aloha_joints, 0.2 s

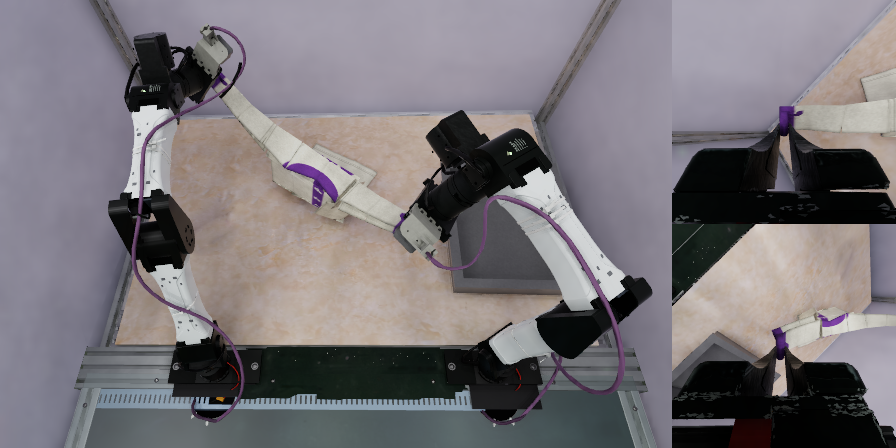R joints 32 84 101 -92 -29 -109, 211 -112 285, -6 55 -84, 58 70 42, 11. L joints 7 117 124 -32 27 47, 587 325 302, 85 -34 -40, -52 -68 -52, 12. Camera -173 7 947, 50 3 -87, 1 -100 -3
[0.121, 2.049, 2.158, -0.560, 0.466, 0.820, 0.13, 0.561, 1.458, 1.769, -1.601, -0.504, -1.900, 0.13]

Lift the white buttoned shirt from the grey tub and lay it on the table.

[0.127, 2.073, 2.194, -0.532, 0.463, 0.796, 0.00, 0.556, 1.455, 1.749, -1.595, -0.534, -1.909, 0.00]
